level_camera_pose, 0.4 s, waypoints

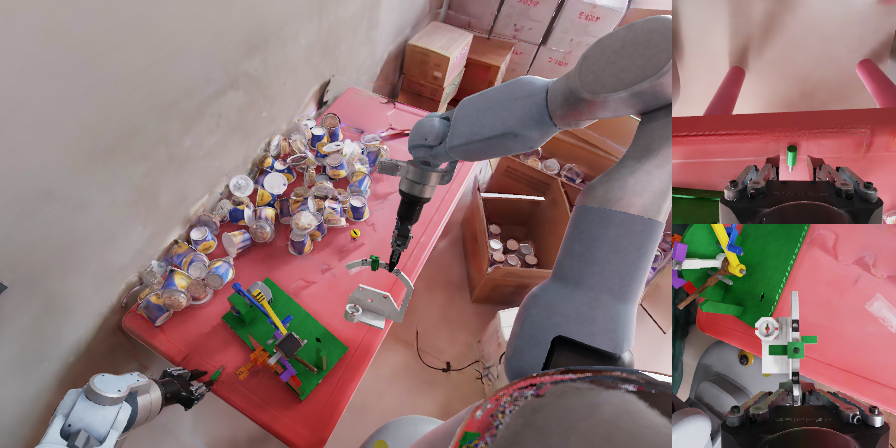R 125 747 440, -21 86 -46, 22 50 84, 8. L -282 883 236, 29 86 42, -82 0 57, 30. Camera 906, 0 80 60, 100 0 0
R531687360479586454522550584008 L429721309529586542418500557030

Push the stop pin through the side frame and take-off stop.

R531687360479586454522550584000 L431723310529586542418500557031
